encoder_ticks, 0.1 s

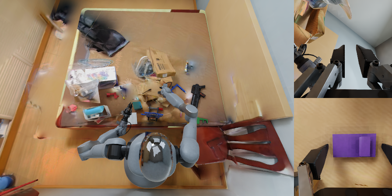R joints -3 74 -63 45 111 -32 33, 632 -120 17, 31 0 -95, 3 -100 1, 84. L joints 74 -38 18 -95 -161 7 54, 411 223 220, 96 -26 11, 8 62 78, 21. Camera 68 44 1454, 32 2 -95, 8 -100 1
2011,2894,1332,2564,3308,1679,2427,84,2895,1617,2257,965,219,2128,2658,21

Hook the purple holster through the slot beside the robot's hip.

2012,2893,1332,2567,3310,1680,2429,80,2895,1617,2257,965,219,2128,2658,21
